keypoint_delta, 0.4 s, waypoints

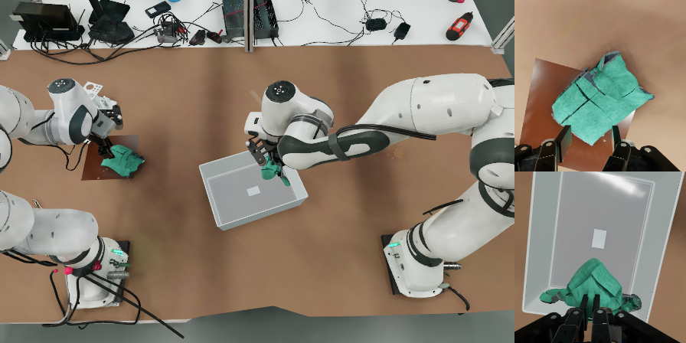R 66 944 509, -1 100 1, -50 -1 87, 9. L -528 1045 601, 0 100 -1, 32 -1 -95, 48. Camera 1145, 1 90 44, 100 -1 0

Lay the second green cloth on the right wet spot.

R595453528495499506505500491 L500500500499500504501500496
